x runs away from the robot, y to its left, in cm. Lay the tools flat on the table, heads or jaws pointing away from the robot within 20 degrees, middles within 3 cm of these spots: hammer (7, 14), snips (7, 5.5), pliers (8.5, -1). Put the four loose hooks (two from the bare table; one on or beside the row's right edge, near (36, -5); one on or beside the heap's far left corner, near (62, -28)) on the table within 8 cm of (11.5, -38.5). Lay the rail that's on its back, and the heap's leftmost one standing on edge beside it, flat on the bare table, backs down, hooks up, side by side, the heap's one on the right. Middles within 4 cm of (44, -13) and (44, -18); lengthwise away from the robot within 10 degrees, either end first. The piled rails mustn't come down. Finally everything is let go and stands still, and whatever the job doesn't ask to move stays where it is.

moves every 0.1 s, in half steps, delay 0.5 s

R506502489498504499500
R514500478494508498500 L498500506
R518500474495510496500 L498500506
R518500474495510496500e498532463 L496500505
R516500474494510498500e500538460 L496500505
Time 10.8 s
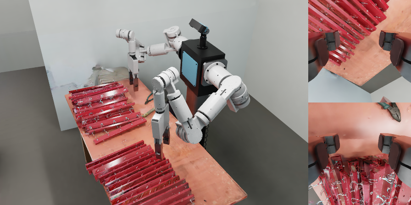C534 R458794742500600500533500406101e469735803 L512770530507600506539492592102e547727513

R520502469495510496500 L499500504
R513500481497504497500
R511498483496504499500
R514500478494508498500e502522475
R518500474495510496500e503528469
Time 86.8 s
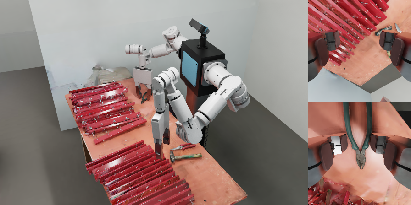C534 R480818735504600503591498459064e474742805 L512770530507600506539492592102e547727512

R500482500500500500488e497506490
R498474499500500500487e495506485
R499474496497500501487
R501486498
R500496500
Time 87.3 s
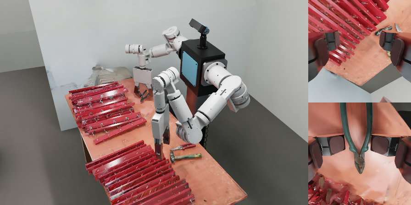C534 R480817735504600503591498459026e474742805 L512770530507600506539492592102e547727512

hold
hold
R504496489498502499490
R508492477494504498490
R509490474492506499490
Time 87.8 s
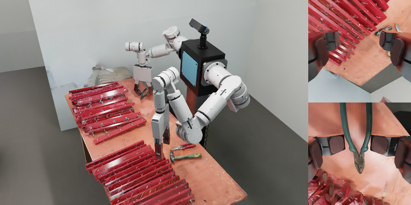C534 R480813735503600502591498459026e473742803 L512770530507600506539492592102e547727512

R509492476494506500490
R509492474494504500490e504520484
R509492474492504499490e506524483
R512492472492504499490
R509494480494504500490
R507496479496504501490
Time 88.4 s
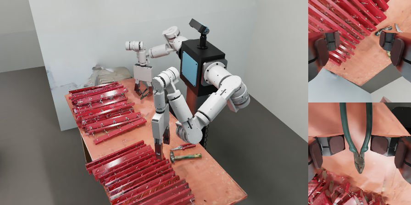C534 R481811732504600499590496456026e473742802 L512770530507600506539492592102e547727512

R512496472496504499490
R513496469496504499490
R510498472498506499490
R510498472498506499490e501524456
R511496474498504499490e504528453
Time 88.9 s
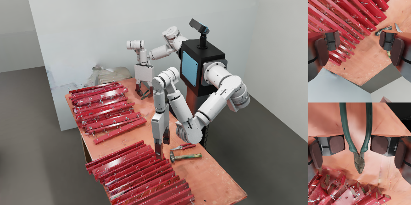C534 R483809725504600492588493453026e474747798 L512770530507600506539492592102e547727512

R513496469496504499490
R509496476
R508498477500504500490
R509500476500506500490e500512464
R512502472500506500490e501512462
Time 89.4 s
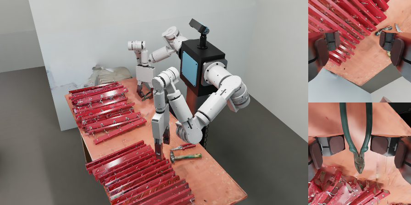C534 R486808718504599490585491448026e473753788 L512770530507600506539492592102e547727512

R515502471500506500490
R510500472500504500490
R510500472499504497490
R510500472499506497490
R507500479e504510465
